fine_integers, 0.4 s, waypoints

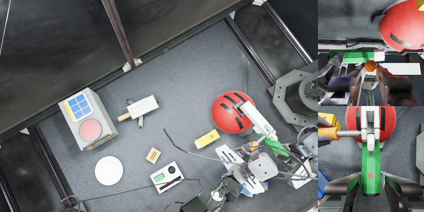R -82 -250 110, 51 7 -86, 12 -99 -1, 31. L -24 -172 141, 11 -83 -54, 99 13 0, 16. Camera 131 52 753, 15 -8 -99, -51 -86 0
-8184,-25005,10996,-29832,-1674,-8177,3146,-2379,-17200,14111,14946,17012,-8069,1562

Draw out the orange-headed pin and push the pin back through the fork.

-6865,-24801,11075,-29953,-1676,-8138,0,-2374,-17204,14117,14926,17029,-8081,0
